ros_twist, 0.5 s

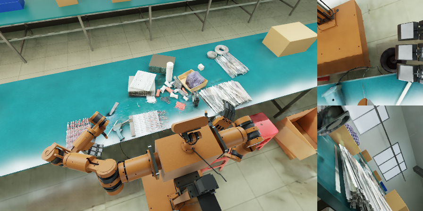R 331 -435 144, 94 -1 -35, 1 100 -1, 114, tips -129 -30 147, -227 -163 111, -203 -195 108, -176 -221 95. L 363 488 69, -16 -78 -60, -71 51 -48, 64, tips -135 54 133, -158 130 131, -133 156 129, -106 180 117. Camera -209 223 1281, 53 -17 -83, -30 -95 1

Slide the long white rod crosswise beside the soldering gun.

right_twist: {linear: {x: 0.000, y: 0.000, z: 0.000}, angular: {x: 0.00, y: 0.00, z: 0.00}}
right_gripper: {position: 0.114}
right_thumb: {thumb_x: 0.000, thumb_y: 0.000, thumb_z: 0.000}
right_index: {index_x: 0.000, index_y: 0.000, index_z: 0.000}
right_middle: {middle_x: 0.000, middle_y: 0.000, middle_z: 0.000}
right_ring: {ring_x: 0.000, ring_y: 0.000, ring_z: 0.000}
left_twist: {linear: {x: 0.006, y: -0.001, z: -0.004}, angular: {x: 0.00, y: 0.00, z: 0.00}}
left_gripper: {position: 0.063}
left_thumb: {thumb_x: 0.000, thumb_y: 0.000, thumb_z: 0.000}
left_index: {index_x: 0.000, index_y: 0.000, index_z: 0.000}
left_middle: {middle_x: 0.000, middle_y: 0.000, middle_z: 0.000}
left_ring: {ring_x: 0.000, ring_y: 0.000, ring_z: 0.000}
